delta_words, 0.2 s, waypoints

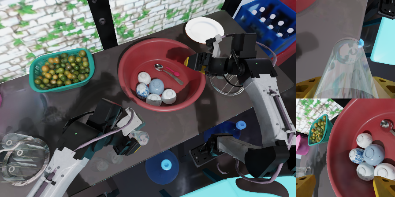R 171 527 381, -74 53 42, 66 71 26, 67. L -60 597 111, 48 87 11, 59 -22 -78, 55. Camera 808, 0 91 41, 100 0 0

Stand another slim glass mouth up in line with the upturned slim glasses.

R right 86 down 20 away 47 tipaway 6 cw 1 tipright 26 close 1 L left 6 down 37 near 13 tipnear 2 cw 11 tipleft 25 close 10
